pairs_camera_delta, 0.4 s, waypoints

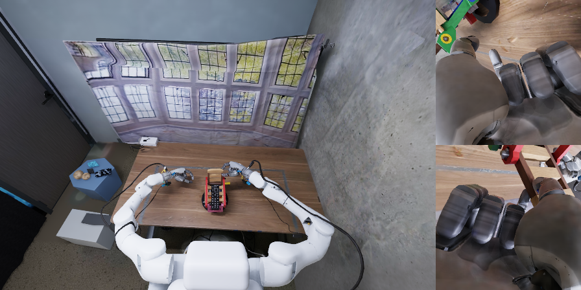R 28 184 1214, -71 53 46, 1 66 -75, 10, tips -48 -158 229, -46 -174 228, -23 -147 130, -4 -151 127, 16 -156 123. L -182 252 1319, 70 68 22, 17 -46 87, 22, tips -67 150 222, -66 179 222, -30 149 127, -9 149 125, 11 154 120. Camera 1293, 1 -65 -76

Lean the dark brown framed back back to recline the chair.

R: position x=+1 y=+1 z=-1 rotation rx=+0.0 ry=+0.5 rz=+0.2 grip=-10 thumb thumb_x=+0 thumb_y=+0 thumb_z=+0 index index_x=+0 index_y=+0 index_z=+0 ring ring_x=+0 ring_y=+0 ring_z=+0 | L: position x=+1 y=+2 z=-1 rotation rx=-0.1 ry=+0.0 rz=+0.0 grip=+4 thumb thumb_x=+0 thumb_y=+1 thumb_z=+0 index index_x=+0 index_y=-1 index_z=+0
